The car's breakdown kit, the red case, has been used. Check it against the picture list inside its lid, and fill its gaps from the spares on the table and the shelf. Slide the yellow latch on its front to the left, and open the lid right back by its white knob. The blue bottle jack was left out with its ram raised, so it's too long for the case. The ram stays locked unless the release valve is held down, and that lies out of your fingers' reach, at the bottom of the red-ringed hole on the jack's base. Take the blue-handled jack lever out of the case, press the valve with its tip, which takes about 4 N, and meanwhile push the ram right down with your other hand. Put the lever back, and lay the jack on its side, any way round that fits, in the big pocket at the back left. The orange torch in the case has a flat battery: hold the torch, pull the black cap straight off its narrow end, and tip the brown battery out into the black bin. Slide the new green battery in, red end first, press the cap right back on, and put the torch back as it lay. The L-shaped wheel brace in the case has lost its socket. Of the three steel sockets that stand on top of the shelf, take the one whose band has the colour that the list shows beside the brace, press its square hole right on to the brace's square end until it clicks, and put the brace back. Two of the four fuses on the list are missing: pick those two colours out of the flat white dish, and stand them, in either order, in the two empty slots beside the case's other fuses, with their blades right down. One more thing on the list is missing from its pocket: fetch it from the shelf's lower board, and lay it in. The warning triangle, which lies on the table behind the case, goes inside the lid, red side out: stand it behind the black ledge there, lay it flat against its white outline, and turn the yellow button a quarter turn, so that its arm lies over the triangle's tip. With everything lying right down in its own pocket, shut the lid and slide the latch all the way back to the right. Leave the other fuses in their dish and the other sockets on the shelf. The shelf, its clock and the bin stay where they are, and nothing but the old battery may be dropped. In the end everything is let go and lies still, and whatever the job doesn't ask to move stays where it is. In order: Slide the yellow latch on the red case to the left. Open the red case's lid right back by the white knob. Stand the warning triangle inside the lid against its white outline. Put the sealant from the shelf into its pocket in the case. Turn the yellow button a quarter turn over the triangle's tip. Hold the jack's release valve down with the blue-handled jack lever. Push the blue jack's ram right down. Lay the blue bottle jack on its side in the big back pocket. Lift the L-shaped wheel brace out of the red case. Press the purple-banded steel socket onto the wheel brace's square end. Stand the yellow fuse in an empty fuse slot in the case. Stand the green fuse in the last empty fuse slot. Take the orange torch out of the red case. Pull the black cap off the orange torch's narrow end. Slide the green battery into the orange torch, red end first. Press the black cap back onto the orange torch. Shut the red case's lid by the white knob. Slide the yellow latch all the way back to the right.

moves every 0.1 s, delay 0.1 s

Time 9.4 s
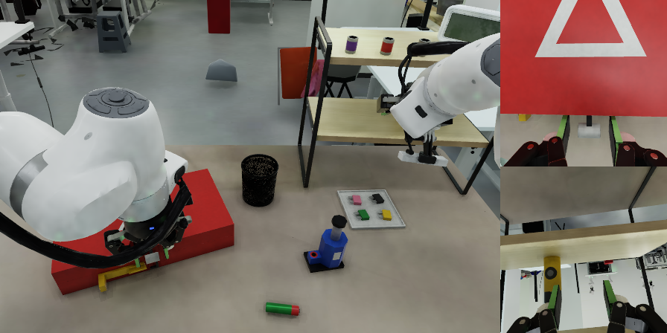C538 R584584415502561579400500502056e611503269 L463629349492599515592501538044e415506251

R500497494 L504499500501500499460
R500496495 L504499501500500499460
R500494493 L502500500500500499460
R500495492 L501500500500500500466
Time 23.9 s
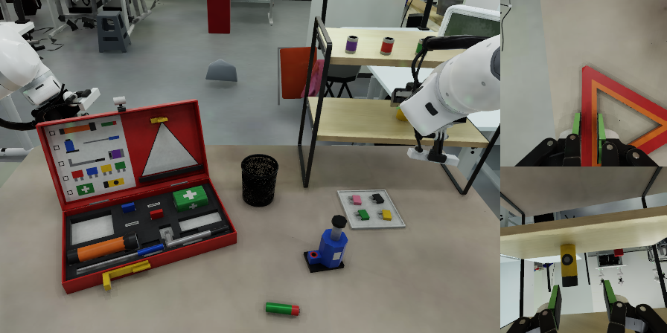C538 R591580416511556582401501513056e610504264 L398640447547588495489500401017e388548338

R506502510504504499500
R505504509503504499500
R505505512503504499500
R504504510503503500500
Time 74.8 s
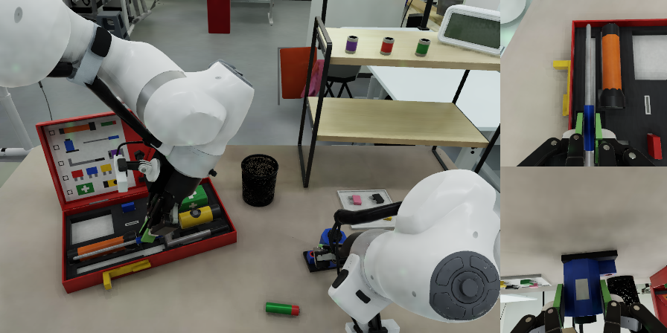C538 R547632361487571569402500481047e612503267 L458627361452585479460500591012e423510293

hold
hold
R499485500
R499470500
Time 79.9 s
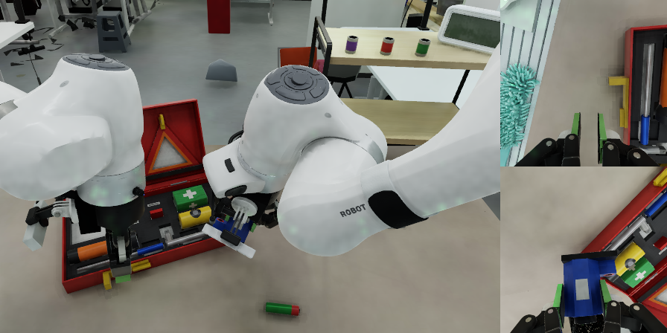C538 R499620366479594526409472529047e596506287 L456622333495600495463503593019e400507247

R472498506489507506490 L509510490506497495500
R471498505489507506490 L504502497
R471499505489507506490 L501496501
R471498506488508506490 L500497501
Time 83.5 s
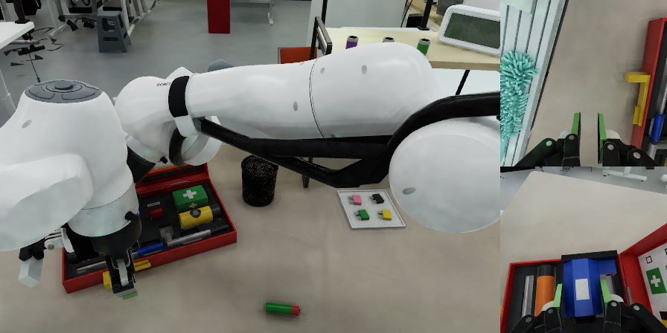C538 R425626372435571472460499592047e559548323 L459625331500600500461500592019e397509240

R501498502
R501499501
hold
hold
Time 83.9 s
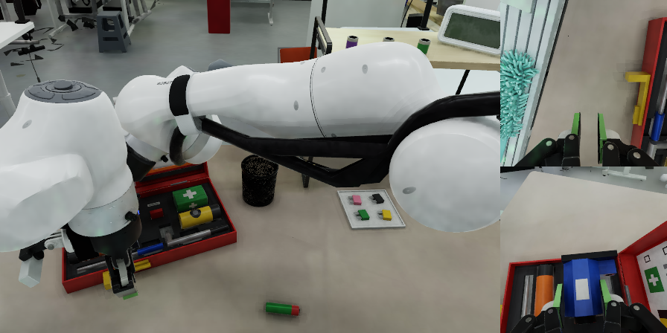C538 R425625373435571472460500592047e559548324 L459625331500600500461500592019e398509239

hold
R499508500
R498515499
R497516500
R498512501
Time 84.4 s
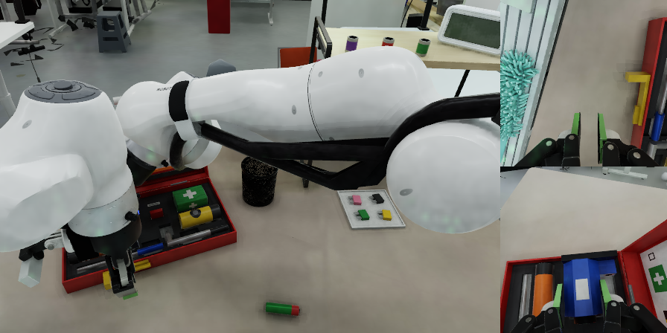C538 R425630372435571472460500592047e559549324 L459625331500600500461500592019e398509239

R499507501
R499508501
R498509501
R498508501
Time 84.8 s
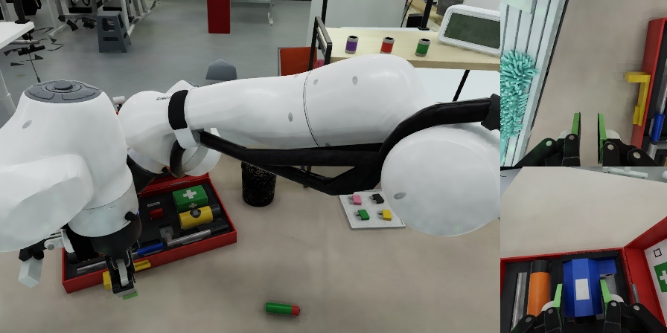C538 R425633372435571472460500592047e558551325 L459625331500600500461500592019e398509239

R499505501
R499505500
R499506500
R499505500
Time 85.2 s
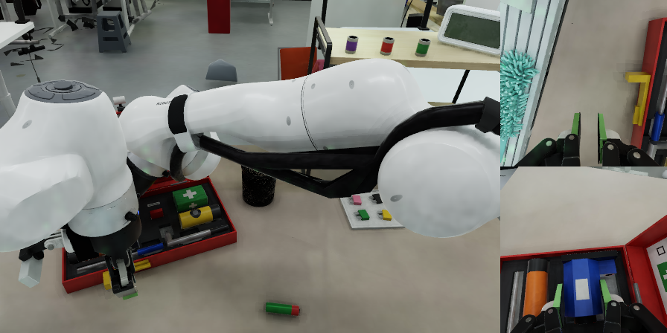C538 R425635372435571472460500592047e558552325 L459625331500600500461500592019e398509239

R499503501
hold
hold
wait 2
R499501501500501500514
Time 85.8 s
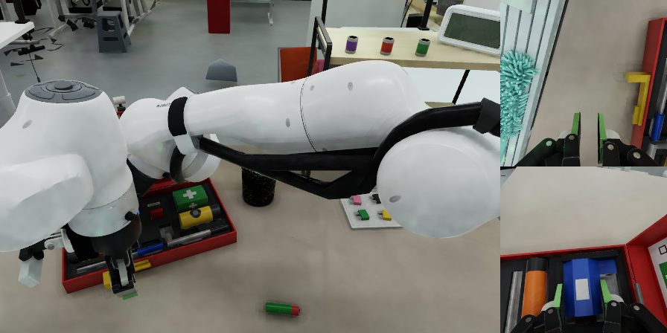C538 R424635372435571472460500592047e558553325 L459625331500600500461500592019e398509239

R500500501500501500510
R500500500500500500510
hold
R501485499
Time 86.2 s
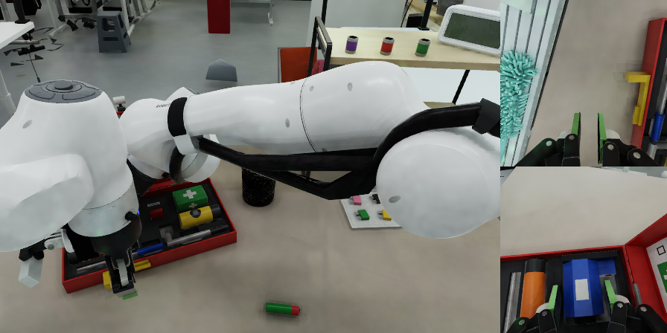C538 R424635372435571472461500592057e558552325 L459625331500600500461500592019e398509239

R501470500
R501471499
R505475500
R507476501
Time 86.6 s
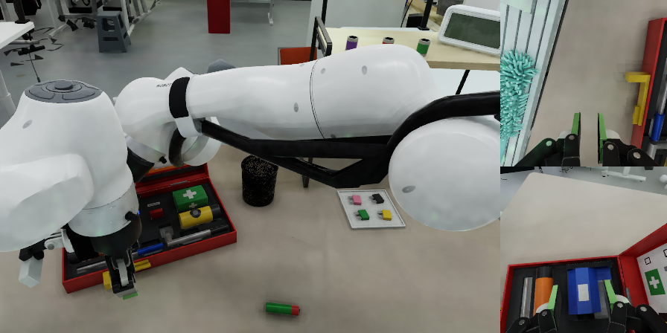C538 R424625373435571472461500592057e560548324 L459625331500600500461500592019e398509239

R507474501
R514474501500501498500
R521481504500502498500
R526475506501503498500
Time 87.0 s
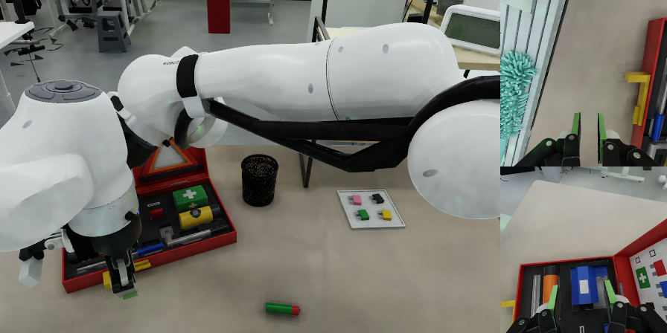C538 R429615374435572474462500592057e564542323 L459625331500600500461500592019e398509239

R518480503
R516484502500501499481
R518482504499501499481
R526471507500502499485
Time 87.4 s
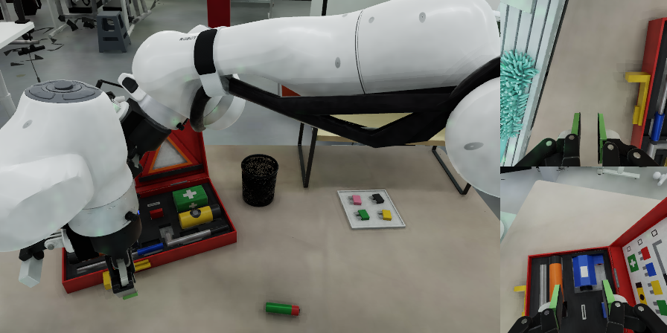C538 R436607377436573476464499593044e569534321 L459625331500600500461500592019e398509239

R519479502500501499494
R515484501
R517483504499502499500
R525471508
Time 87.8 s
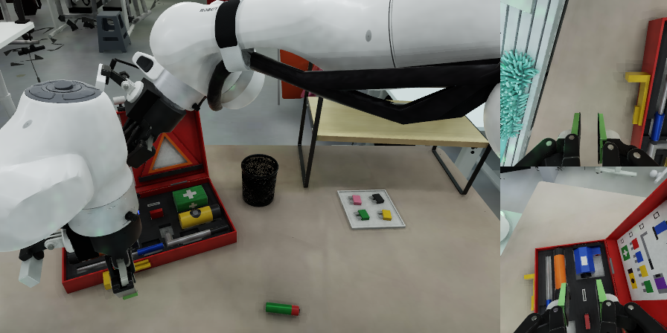C538 R444598379436573477466500594038e574528319 L459625331500600500461500592019e398509239

R519479502
R515483501500501499500
R517481504500502499500
R525470507501503499500
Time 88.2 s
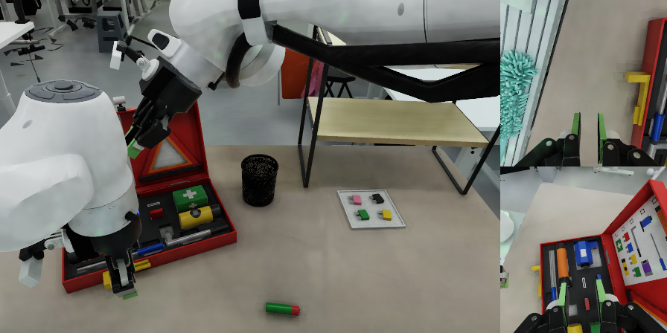C538 R451588382436574479468500595038e579524316 L459625331500600500461500592019e398509239

R519480503
R515485503500501499500
R517482504499502498500
R526471508
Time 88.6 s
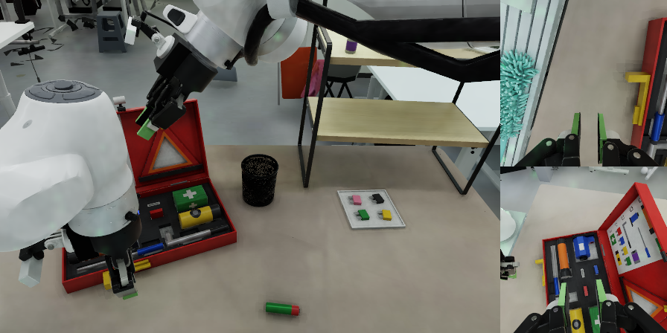C538 R458580384437575480470500595038e583520313 L459625331500600500461500592019e398509239

R519479503
R515484504500501499500
R517481505500502499500
R525471508500503498500
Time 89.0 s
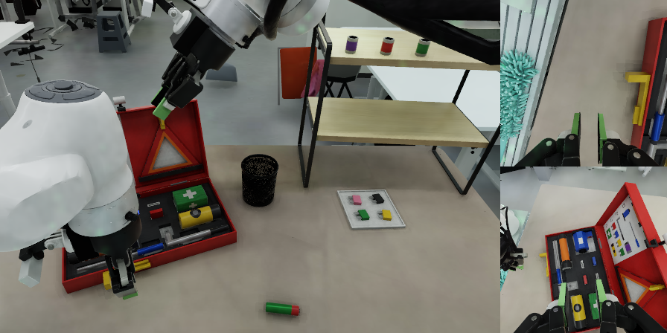C538 R466571387437576482472500596038e587517311 L459625331500600500461500592019e398509239

R518480503
R515485504
R518482506500501499500
R527471509500502499500
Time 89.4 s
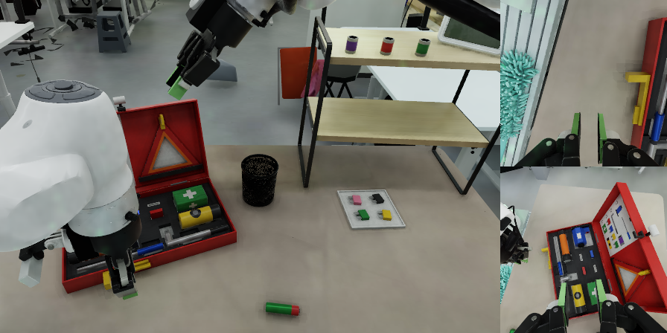C538 R473563390438577483474500597038e590515309 L459625331500600500461500592019e398509239

R519480504
R515485503500501499500 Le504500497
R519483506500502498500 Le505501497
R519481506
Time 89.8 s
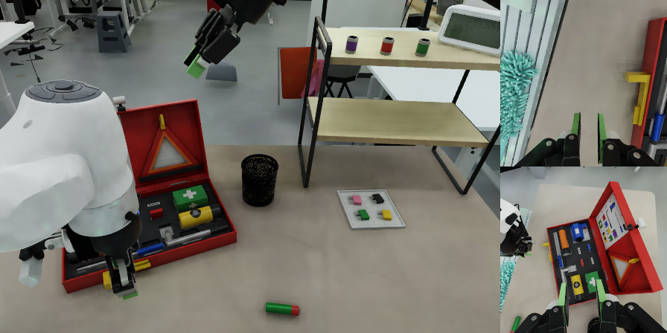C538 R481554392439578485476500597038e592513308 L459625331500600500461500592019e398509239

R519482504
R518485506500502498500
R526478509500503497500
R528475507500503497500
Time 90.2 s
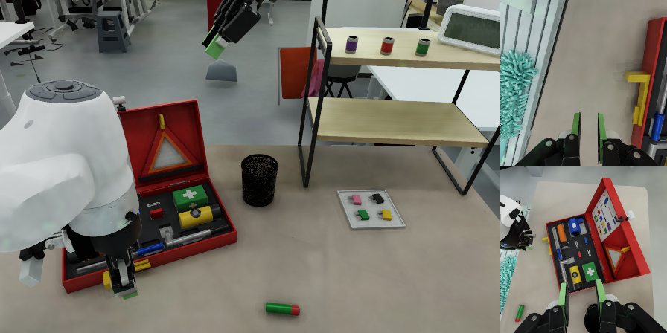C538 R490546396441579487479501598038e595513307 L459625331500600500461500592019e399509239

R525480507500503498500
R526483509500503497500
R528483509500503497500
R528482509500503497500
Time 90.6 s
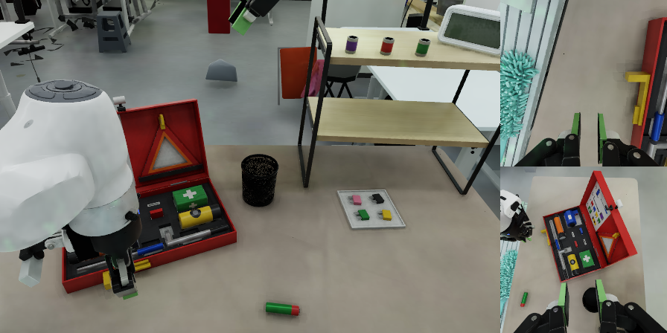C538 R501538399443581490483501599038e597512307 L459624331500600500461500592019e399509239

R528485510500503497500
R529486509500502496500
R530488510500502497500
R530490511500503497500
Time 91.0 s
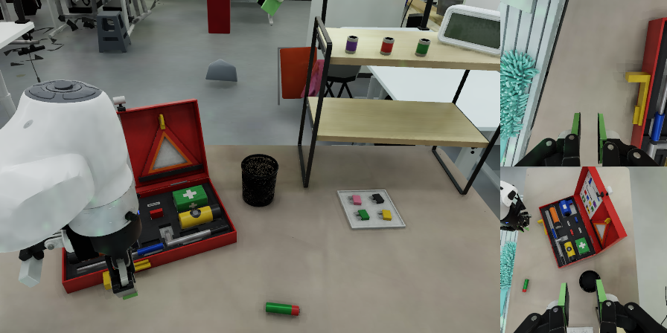C538 R511533403446584492486501599038e598512308 L459625331500600500461500592019e399509239

R531493511500503497500 L506501512
R530494510500502496500 L512501524
R531497511500502496500 L516502534
R531499512500502497500 L515503534
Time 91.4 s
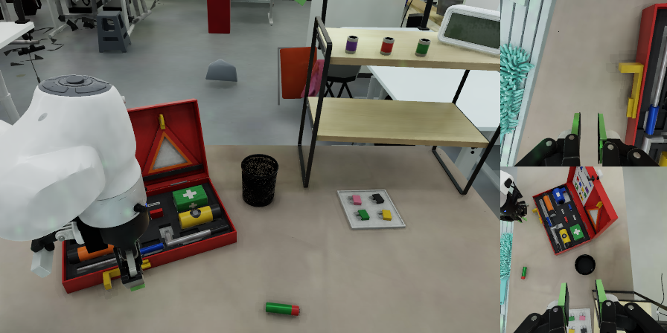C538 R524531408450586494491501600038e600513311 L461625337500600500461500592019e402507244

R531502512500502497500 L514502531
R531505511500502496500 L514501531
R530508511500503495500 L514501532
R529509511500503496500 L514502532
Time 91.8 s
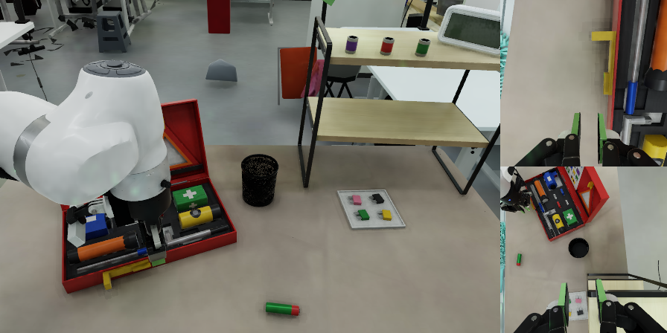C538 R538533415455589497495501600038e602514313 L468625351500600500461500592019e410504260

R517505506 L509502519
R515506505500501497500 L508502517
R515507505501502496500 L507501517
R518508506501503496500 L509501522
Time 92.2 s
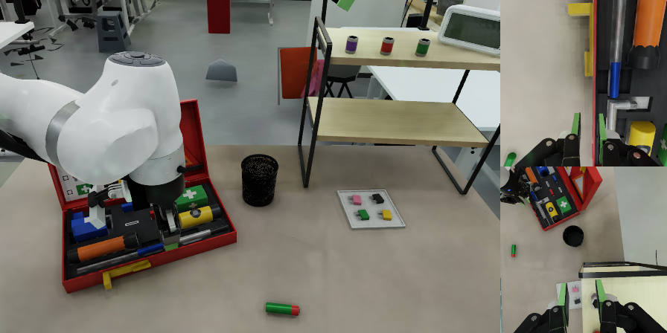C538 R546536418460591499498501600038e604514313 L471626359500600500461500592019e413504269

R510505503 L506502514
R508503501500501498500 L504501509
R508504502 L503500508
R509505503500501498500 L504501511
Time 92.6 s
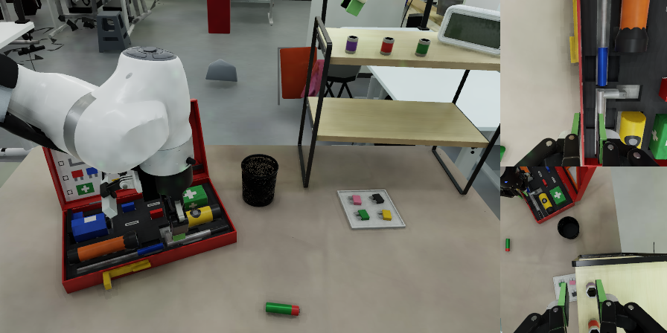C538 R550538419462593500500500600038e604514313 L473626363500600500461500592019e415504274

R508504503500501498500 L504502510
R507503503 L503501508
R506503502500501498500 L503500508
R506503503 L503501508
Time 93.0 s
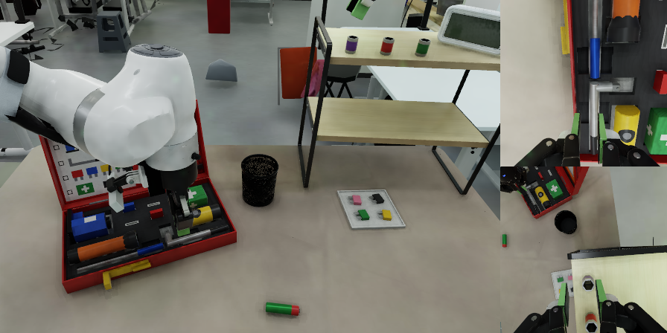C538 R552539421464593500501500600038e604514313 L475626366500600500461500592019e416505277

R505502502500501499500 L502502508
R503501501 L501501505
L500500503
hold
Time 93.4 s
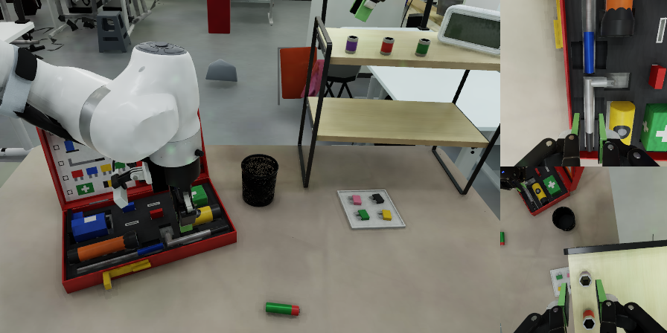C538 R554540421465594500502500600038e605514313 L475626368500600500461500592019e416505279

hold
hold
R499508502500501499500
R498516504500502499500
R498520504 L500509500
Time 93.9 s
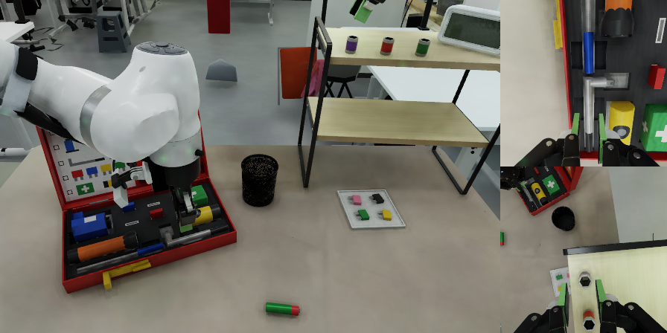C538 R553543422466594501503500600038e605514313 L475626368500600500461500592019e417505280

R500516501 L500516500
R502510499 L501519501
R501509499 L501515501
R500508500 L500510500
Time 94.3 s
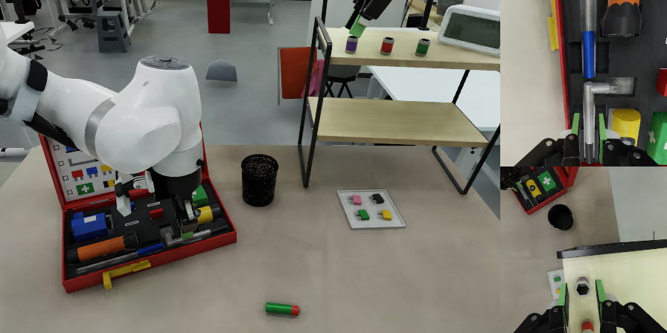C538 R553549423466594501504500600038e605513311 L475633369500600500461500592019e418506283

R500506500 L500508500
R500505500 L501508501
R500505499 L501508501
R500505499 L500508500
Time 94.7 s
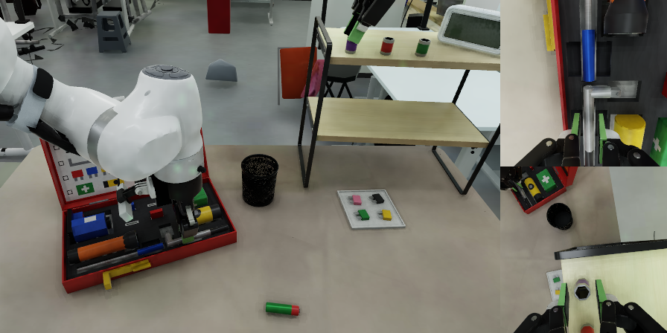C538 R553551423466594501504500600038e605512310 L476636369500600500461500592019e418506285

R500503500 L500506500
R500502500 L500503500
hold
R500501500500500501462 L500501500500500499480
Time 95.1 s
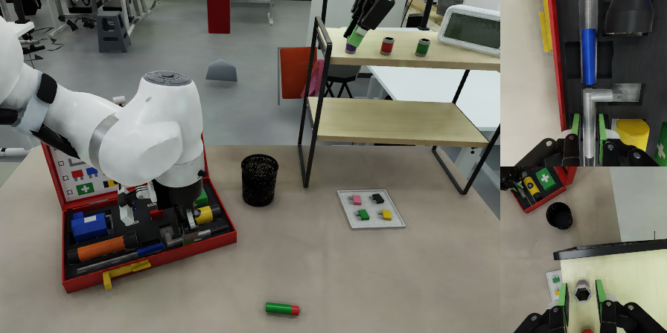C538 R553552423466594501504500600038e605512310 L476637368500600500461500592019e418507286

R500500500500500501462 L500502500500500499480
R500500500500500500466 L500502500500500499483
R500500500500500500475 L500501500500500500488
R500500500500500500480 L500501500500500500488
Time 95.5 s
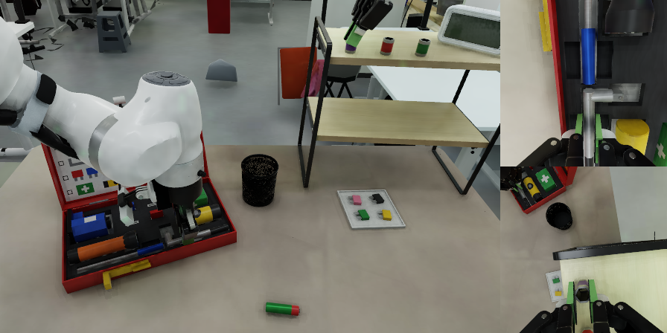C538 R553552423466594501504500600020e605512310 L476637369500600500461500592012e418506285

R500500500500500500480 L500501500500500500488
R500500500500500500480
R500484500 L500485500
R500469500 L500468500
R499471493497502502490 L504456498501502500490
R497488488494505503490 L509458496502504500490
